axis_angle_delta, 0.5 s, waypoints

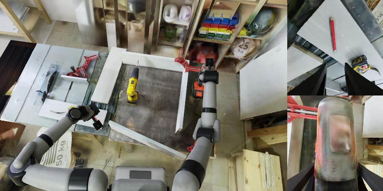R 627 -384 214, 48 -22 -85, -10 -97 20, 57. L 416 306 120, 23 17 -96, -62 79 -1, 28. Camera 43 -3 1172, 43 0 -90, 2 -100 2

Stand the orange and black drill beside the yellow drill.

right position: -3.0 0.9 14.8; rotation: -0.04 -0.11 0.99 29.2; gripper: 1.6
left position: 0.0 0.0 0.0; rotation: 0.31 -0.88 0.36 0.1; gripper: 2.9
